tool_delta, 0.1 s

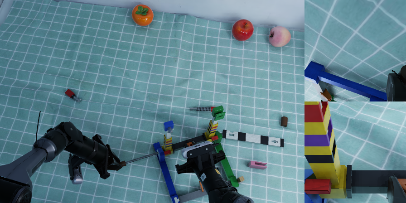R 119 949 282, -25 57 78, 95 0 31, 16. L -109 962 233, 56 82 -14, -28 35 89, 16. Camera 1022, 0 91 42, 100 0 0

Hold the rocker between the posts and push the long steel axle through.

R500500500500500500484 L492501504501499499484
